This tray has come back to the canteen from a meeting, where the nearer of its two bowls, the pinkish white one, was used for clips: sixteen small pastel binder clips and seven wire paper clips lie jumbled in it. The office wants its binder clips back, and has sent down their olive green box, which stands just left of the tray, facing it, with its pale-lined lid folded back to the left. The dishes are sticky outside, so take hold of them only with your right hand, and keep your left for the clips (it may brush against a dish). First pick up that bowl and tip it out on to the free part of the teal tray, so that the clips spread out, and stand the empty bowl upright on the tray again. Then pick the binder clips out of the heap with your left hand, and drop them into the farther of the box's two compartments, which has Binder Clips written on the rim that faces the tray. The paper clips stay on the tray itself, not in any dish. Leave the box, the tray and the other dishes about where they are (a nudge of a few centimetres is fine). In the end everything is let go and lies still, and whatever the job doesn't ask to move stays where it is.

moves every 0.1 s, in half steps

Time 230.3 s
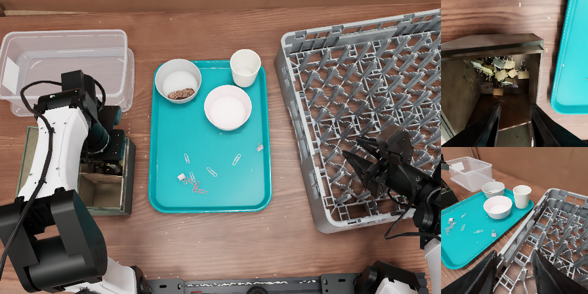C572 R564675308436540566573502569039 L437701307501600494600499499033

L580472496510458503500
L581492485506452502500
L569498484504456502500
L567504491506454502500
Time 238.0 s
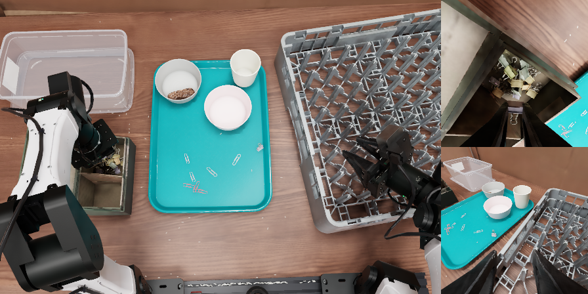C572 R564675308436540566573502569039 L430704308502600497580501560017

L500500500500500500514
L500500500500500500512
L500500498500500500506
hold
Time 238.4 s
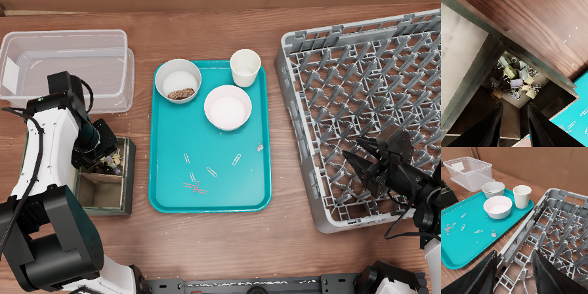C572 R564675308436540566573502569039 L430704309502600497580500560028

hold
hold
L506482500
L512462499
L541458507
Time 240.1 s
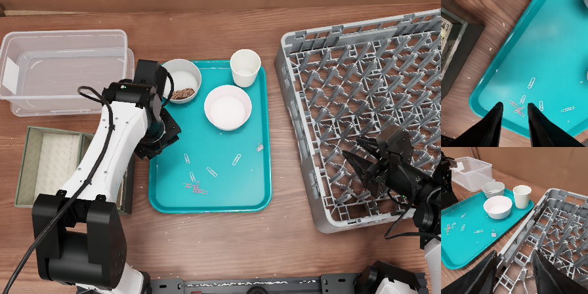C572 R564675308436540566573502569039 L465700314504600501580496560028

L574514496500488498500
L588518497500490498500
L568518495498492498500
L566514499498490498500
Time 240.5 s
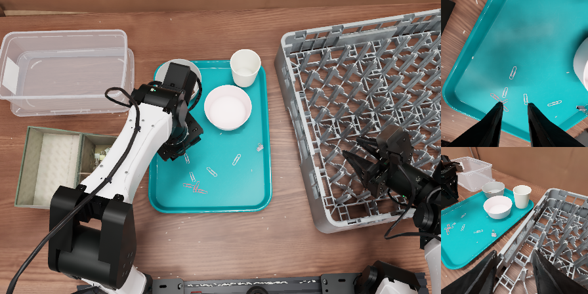C572 R564675308436540566573502569039 L476702314505600502578495562028

L575512506500490498500
L591512509502492498500
L571510504500492498500
L569510505500490500500
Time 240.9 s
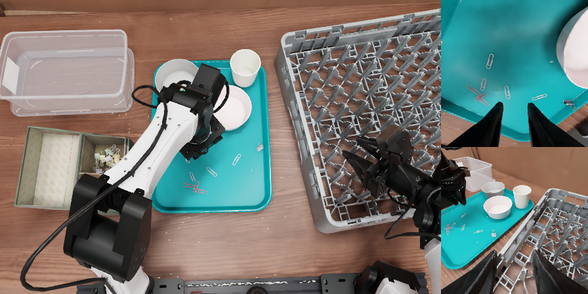C572 R564675308436540566573502569039 L488703315506600503578494563028

L575510508502490498500
L591514507502492498500
L568512503500492500500
L566512503500490500500
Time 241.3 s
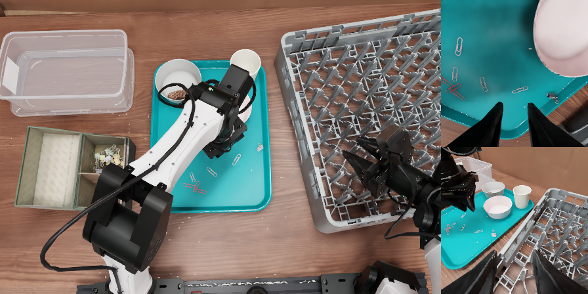C572 R564675308436540566573502569039 L500705317507600504577492564028

L573512506502490500500
L587514505502492500500
L591518505502494502500
L589518507502492502500
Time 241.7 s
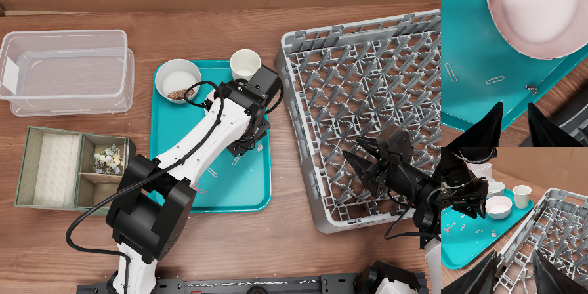C572 R564675308436540566573502569039 L513707319509599505576490565028

L558514503500492502500
L542522499500492504500
L536530497500492504500
L530544496500494504500
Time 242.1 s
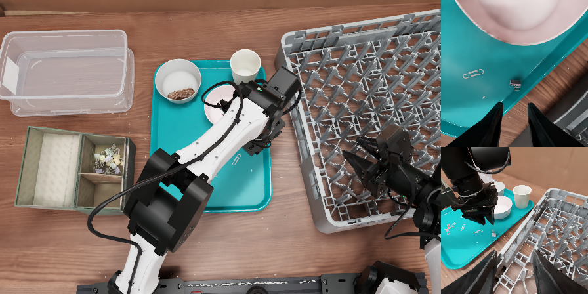C572 R564675308436540566573502569039 L521710320510599506574489566028

L521552492
L507542491
L497544484496498506500
L492550479495498508500
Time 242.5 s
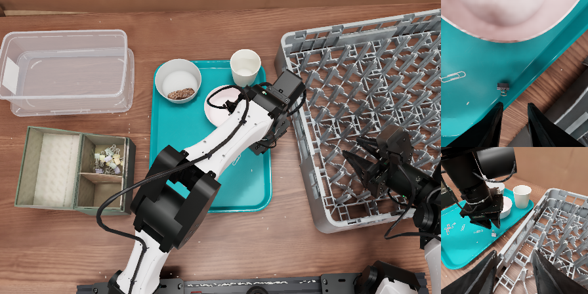C572 R564675308436540566573502569039 L524713322512599510573485567028

L490556475493498511500
L490548475493498511500
L490544477493498509500
L490540479495498508500
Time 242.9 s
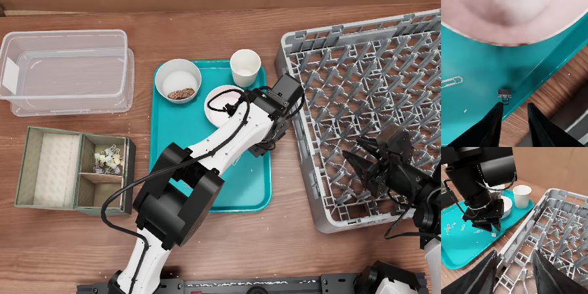C572 R564675308436540566573502569039 L524716322512599509573485567028

L488542479495500508500
L486546479493500509500
L484548479493500509500
L484546477493498509500
L486546477493498511500
L486546475493500511500
L484546477493500511500
L484546477493500509500
L484546477493498511500
L484546477491498511500
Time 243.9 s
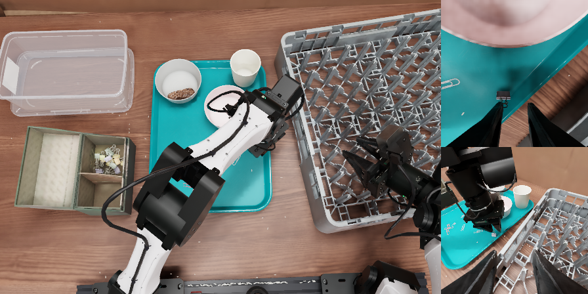C572 R564675308436540566573502569039 L524717323512599510573485567028

L484546477491498511500
L484546477493500509500
L486546477493500509500
L486546477491500511500
L484546475491500511500
L486546477491498509500
L500500500500500500500
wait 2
L502502498
L502492498
L502482498
L502478496498504502500
L502478494496506502500
L497486484496506502500
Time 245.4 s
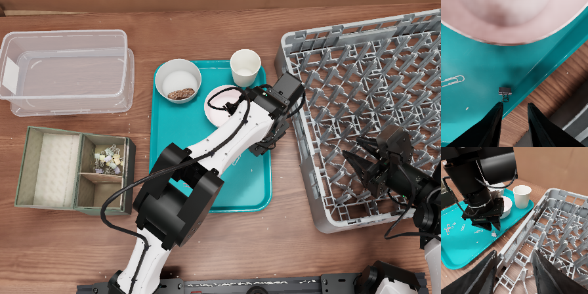C572 R564675308436540566573502569039 L524715322511599509574486566028

L490494475496508502500
L488506473496506502500
L486514471496504502500
L490504479
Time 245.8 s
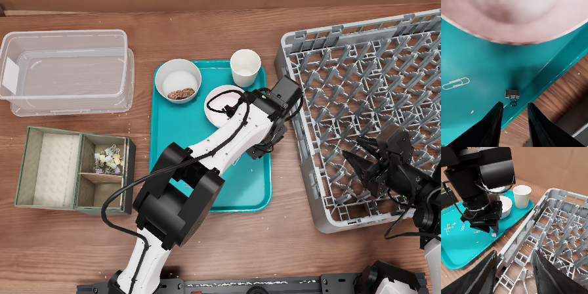C572 R564675308436540566573502569039 L522718320509599506575489565028

L495502484
L497502488
L497504488
L497508488
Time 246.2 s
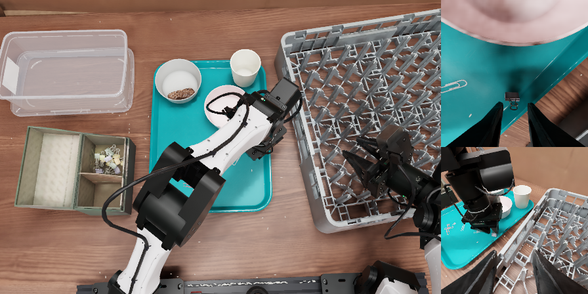C572 R564675308436540566573502569039 L523719321510599507575487565028

L499510490
L499514492
L497514492
L497514490
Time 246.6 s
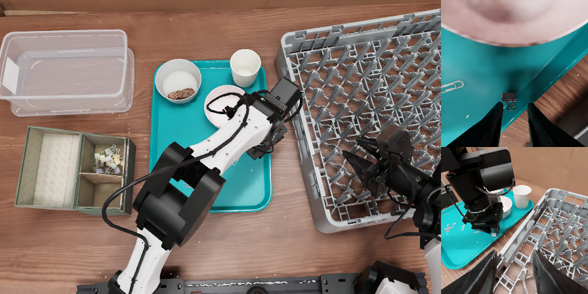C572 R564675308436540566573502569039 L523719321511599508575486565028

L497514488
L497514488
L497514488
L497514488
L495514488
L495512490
L495510490
L497508492
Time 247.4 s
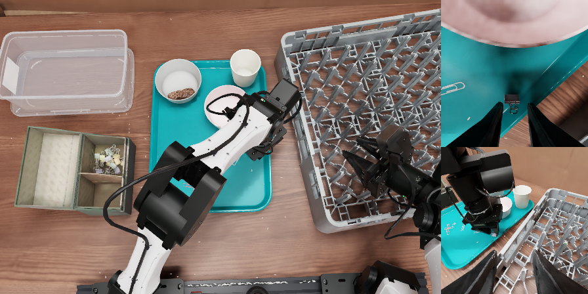C572 R564675308436540566573502569039 L523720321510599507575487565028

L498504494
hold
hold
hold
L500504496
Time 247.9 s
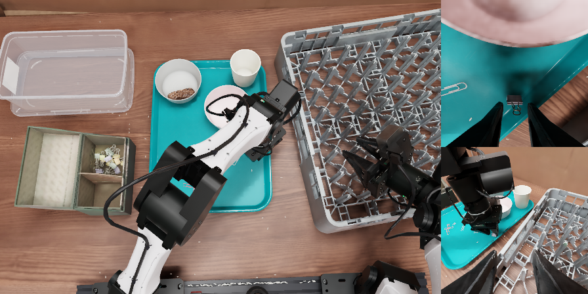C572 R564675308436540566573502569039 L522721320510599507575488565028

L497508492
L497506492
L502506498
L506502504
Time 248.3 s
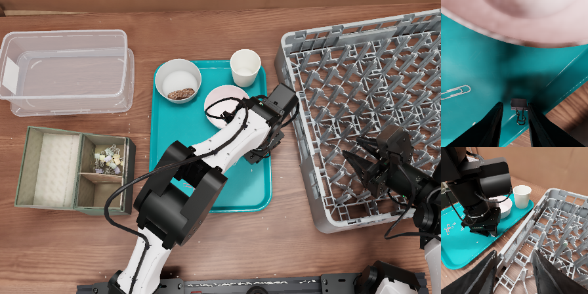C572 R564675308436540566573502569039 L521723319509599506575489565028

L508502505
L508504505
L508504505
L508504505
L508504505
L508504505
L506502506
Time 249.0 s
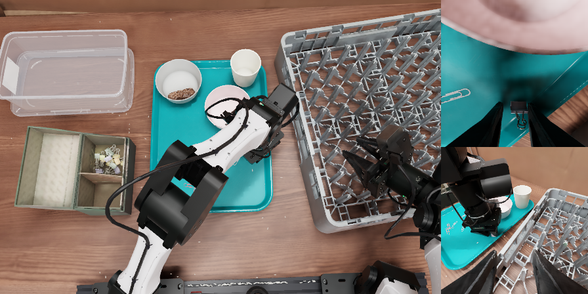C572 R564675308436540566573502569039 L521723319509599506575489565028

L506500504
L508496503
L508496503
L508496503
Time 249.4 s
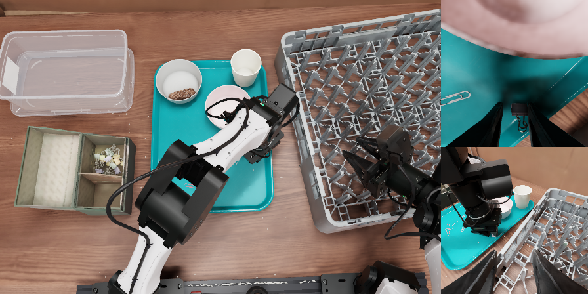C572 R564675308436540566573502569039 L521724320509599507575489565028

L506496502
L504496500
L504496500
L504496500
L502496500
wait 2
L502498500500500500495
L502498500500500500495
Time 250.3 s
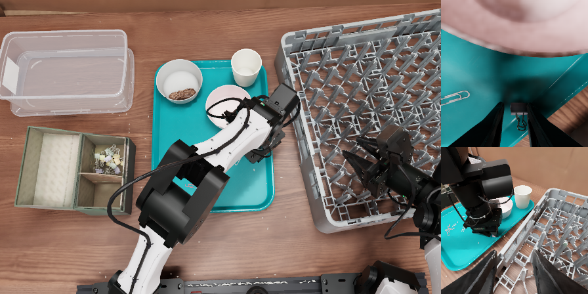C572 R564675308436540566573502569039 L522723320509599507575488565025

L500498500500500500493
L498498500500500500493
L496498502500500500493
L494498504500500502493
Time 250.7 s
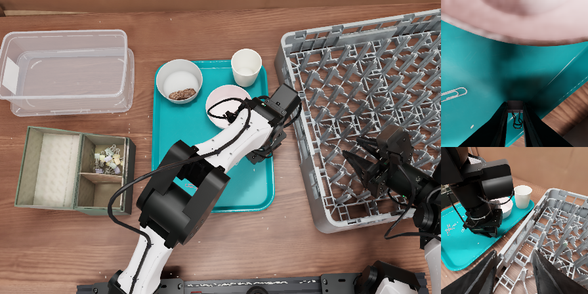C572 R564675308436540566573502569039 L523723319510599506576488564017

L494498504502500502493
L494498504502500502495
L492500503500500502495
L494482502500500502507
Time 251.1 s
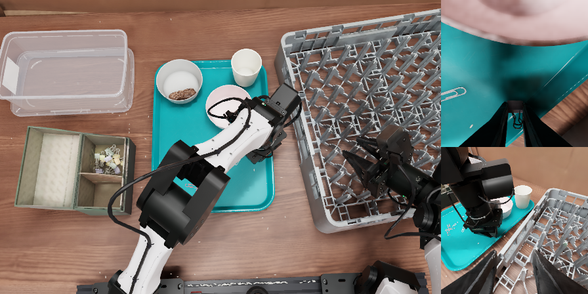C572 R564675308436540566573502569039 L523723319510599506576488564017

L496462504
L482438503502502500500
L466422505504506498500
L444422500506512498500
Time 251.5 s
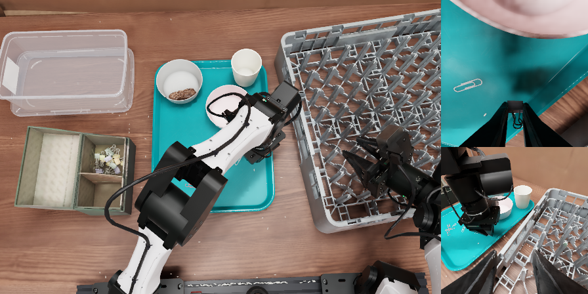C572 R564675308436540566573502569039 L520719318508600502578493563017

L426424506508516495500
L409440497506518500500
L427466490502516502500
L426476482500520502500
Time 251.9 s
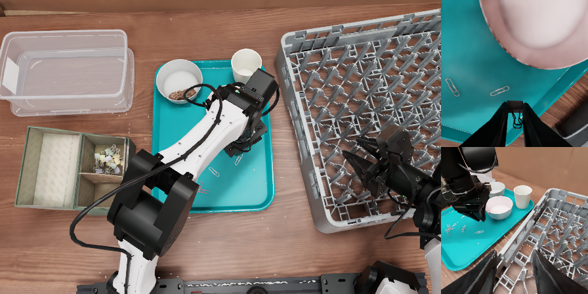C572 R564675308436540566573502569039 L509711319508600504582491557017

L420476480500524502500
L406470481500526502500
L427468488502520502500
L429470486502522502500
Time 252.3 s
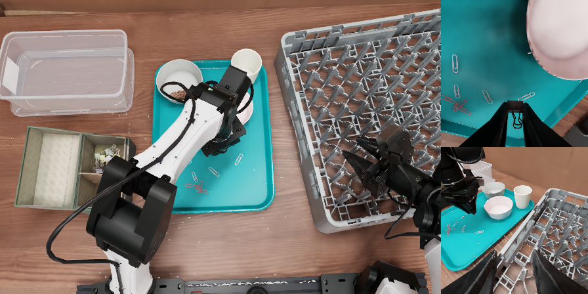C572 R564675308436540566573502569039 L498709318507600503587492549017

L422474480500526502500
L408474479500528504500
L426474484502522502500
L428476482502526502500
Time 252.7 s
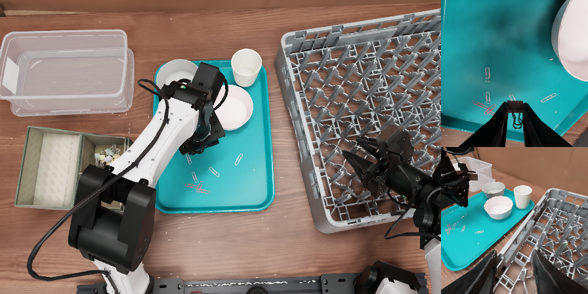C572 R564675308436540566573502569039 L486706317507600501592493540017

L422476478500528502500
L408474477500530504500
L428478482502524502500
L432478479502526504500
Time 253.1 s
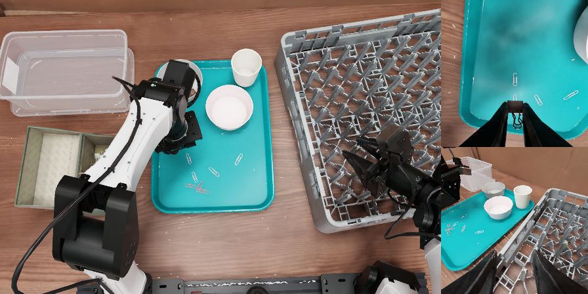C572 R564675308436540566573502569039 L475703316505600500595495529017

L424478476500528504500
L410476475500530504500
L428480480502524504500
L430480479502526504500
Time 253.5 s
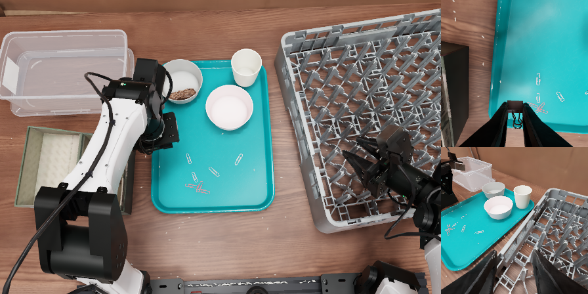C572 R564675308436540566573502569039 L463701315505600499598495519017

L424482474500528504500
L408478473500528506500
L430480478502524506500
L432484477502524506500
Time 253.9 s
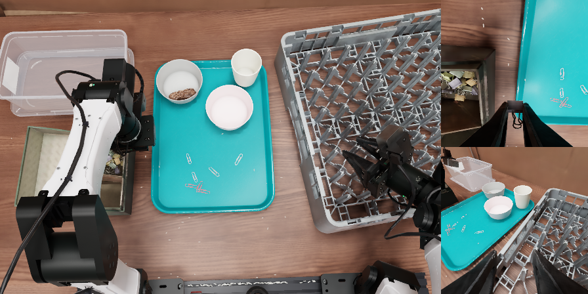C572 R564675308436540566573502569039 L451699313503600498600497508017

L426486476502524506500
L416486475500522506500
L430486476500520506500
L446496480502518504500
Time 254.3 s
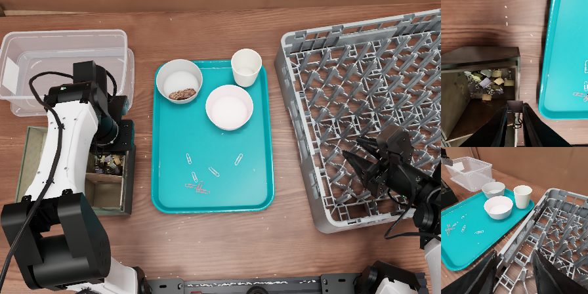C572 R564675308436540566573502569039 L440699312502600497600498500017

L457506485502514504500
L463512483500510504500
L469516482500508504500
L474518480498506502500
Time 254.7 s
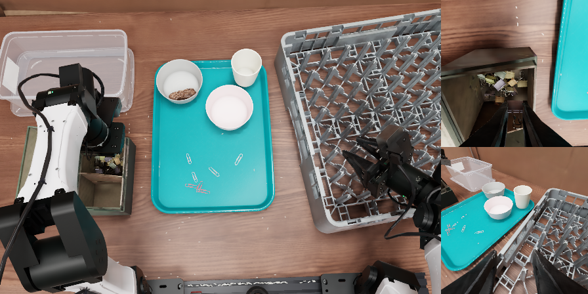C572 R564675308436540566573502569039 L435700311501600499600499495017

L478518480
L478518482
L480518481496502502500
L480520481
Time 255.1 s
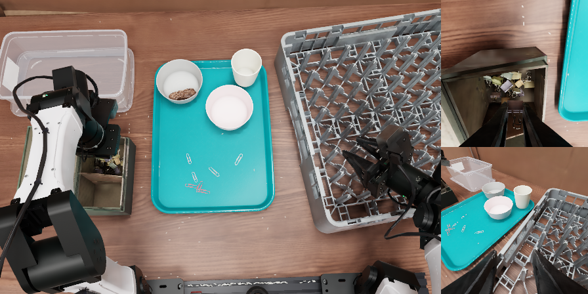C572 R564675308436540566573502569039 L433701311501600500600499493017

L482522481496502500500
L486520481
L492518479
L494514480
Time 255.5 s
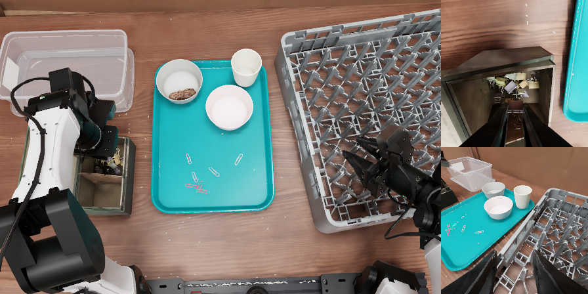C572 R564675308436540566573502569039 L431702311501600500600500492017

L495514482
L495514482
L495512482
L495510486
